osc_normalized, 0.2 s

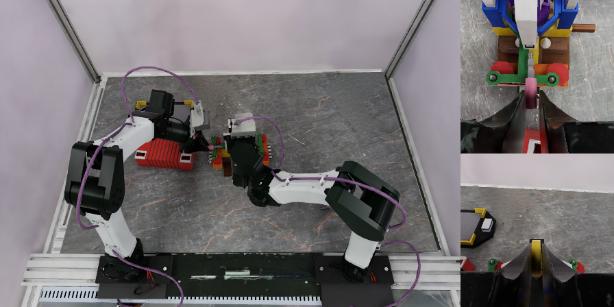R 358 7 203, 100 6 0, 6 -100 2, 9. L 353 110 106, 9 -85 -52, -99 -11 0, 11. Camera -172 6 956, 50 3 -86, 1 -100 -3

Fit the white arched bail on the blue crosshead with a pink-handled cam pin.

[-0.011, 0.011, -0.005, 0.000, 0.000, 0.000, 0.83, -0.002, 0.000, -0.002, 0.000, 0.000, 0.000, 1.00]
